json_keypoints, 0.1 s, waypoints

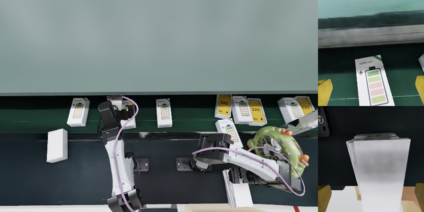R -76 -377 138, 1 5 -100, -3 -100 -5, 94. L 272 221 223, 84 -1 -55, -2 -100 -1, 94. Camera -104 23 944, 46 -1 -89, -1 -100 0
{"right": {"points": [-77.2, -383.0, 258.1, -74.1, -319.9, 141.1, -78.1, -434.1, 135.3]}, "left": {"points": [172.2, 221.7, 289.1, 271.3, 163.3, 222.5, 273.5, 277.7, 223.7]}}

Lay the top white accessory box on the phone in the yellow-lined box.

{"right": {"points": [-82.3, -389.5, 241.9, -81.1, -332.0, 122.0, -84.6, -446.3, 121.8]}, "left": {"points": [172.2, 221.7, 289.2, 271.3, 163.3, 222.5, 273.5, 277.7, 223.8]}}
